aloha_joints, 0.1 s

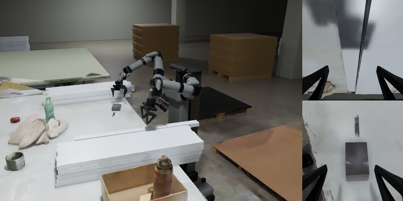R joints -38 130 -42 -122 64 -4 -58, 381 -375 108, 35 51 -79, 83 -56 1, 88. L joints -79 56 -42 -80 -114 -89 19, 526 321 190, 30 -7 -95, 24 97 1, 88. Torso joints 516. Base. Camera 1274 1588 848, -50 -80 -34, -85 53 0
[-1.378, 0.974, -0.739, -1.405, -1.986, -1.552, 0.332, 0.98, -0.658, 2.266, -0.731, -2.136, 1.111, -0.070, -1.015, 0.98, 0.516, 0.000, 0.000, 0.000]

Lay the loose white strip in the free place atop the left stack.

[-1.382, 0.974, -0.739, -1.405, -1.983, -1.553, 0.333, 1.00, -0.658, 2.266, -0.731, -2.136, 1.111, -0.070, -1.015, 1.00, 0.516, 0.000, 0.000, 0.000]
